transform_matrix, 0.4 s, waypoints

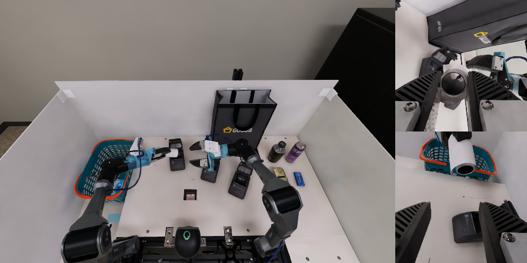R 351 20 375, 9 91 -41, 98 1 22, 54. L 351 140 402, 53 -78 -33, -12 -45 88, 27. Camera -78 -1 1063, 64 -1 -76, -1 -100 0
right matrix: -0.199 0.976 0.086 0.351 0.423 0.006 0.906 0.020 0.884 0.217 -0.414 0.375; gripper: 0.054
left matrix: 0.842 -0.116 0.526 0.351 0.427 -0.453 -0.783 0.140 0.329 0.884 -0.332 0.402; gripper: 0.027

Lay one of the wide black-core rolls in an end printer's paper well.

right matrix: -0.216 0.973 0.080 0.350 0.407 0.015 0.913 0.023 0.888 0.229 -0.399 0.382
left matrix: 0.872 -0.122 0.474 0.343 0.392 -0.408 -0.825 0.122 0.294 0.905 -0.308 0.404; gripper: 0.000
